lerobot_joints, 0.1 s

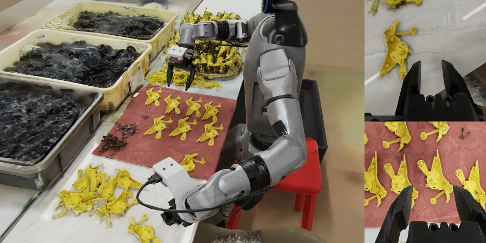R joints -34 -48 29 -8 1 40 73, 279 -120 76, 11 48 -87, 99 -13 5, 56. L joints 18 63 28 20 -10 13 -75, 182 365 42, 46 -34 -82, -57 -82 1, 30. Camera 51 863 687, 17 -78 -60, -98 -21 0
{"right_j1.pos": -33.6, "right_j2.pos": -47.6, "right_j3.pos": 28.8, "right_j4.pos": -8.1, "right_j5.pos": 0.6, "right_j6.pos": 39.6, "right_j7.pos": 72.6, "right_grip.pos": 67, "left_j1.pos": 18.0, "left_j2.pos": 62.6, "left_j3.pos": 28.0, "left_j4.pos": 20.3, "left_j5.pos": -9.8, "left_j6.pos": 13.2, "left_j7.pos": -75.0, "left_grip.pos": 35}

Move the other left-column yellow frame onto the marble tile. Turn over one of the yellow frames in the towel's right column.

{"right_j1.pos": -38.2, "right_j2.pos": -45.3, "right_j3.pos": 33.7, "right_j4.pos": -2.5, "right_j5.pos": -1.8, "right_j6.pos": 36.4, "right_j7.pos": 74.3, "right_grip.pos": 67, "left_j1.pos": 20.6, "left_j2.pos": 63.0, "left_j3.pos": 27.7, "left_j4.pos": 8.6, "left_j5.pos": -10.9, "left_j6.pos": 14.0, "left_j7.pos": -77.4, "left_grip.pos": 36}
